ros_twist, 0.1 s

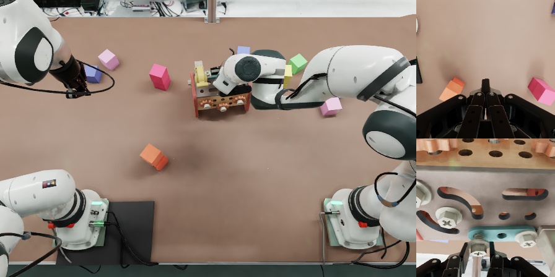R 536 -37 184, 59 13 -80, -20 98 1, 32. L 330 422 341, 0 0 -100, 100 1 0, 1. Camera -87 27 1040, 35 0 -94, 0 -100 0

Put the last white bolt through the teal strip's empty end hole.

right_twist: {linear: {x: -0.004, y: 0.000, z: -0.001}, angular: {x: 0.05, y: -0.14, z: -0.01}}
right_gripper: {position: 0.000}
left_twist: {linear: {x: 0.000, y: 0.000, z: 0.000}, angular: {x: 0.00, y: 0.00, z: 0.00}}
left_gripper: {position: 0.000}
